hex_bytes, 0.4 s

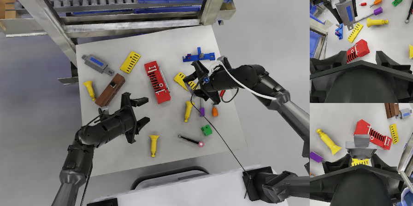R 131 651 246, -53 83 19, -53 -50 69, 45. L -28 625 151, 62 60 51, 6 61 -79, 57. Camera 750, 1 96 27, 100 -1 0

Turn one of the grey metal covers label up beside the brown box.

9618647EF75AAA3A38FEB85F6F49E67999DA512547
